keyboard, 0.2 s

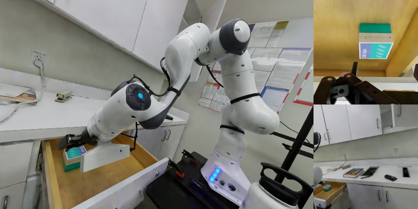R -207 285 376, -50 77 40, -64 -2 -77, 88. Camera 250, 4 12 99, 95 -31 0

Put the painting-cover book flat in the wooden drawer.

> d5 r51 w19 k1 e1 x1
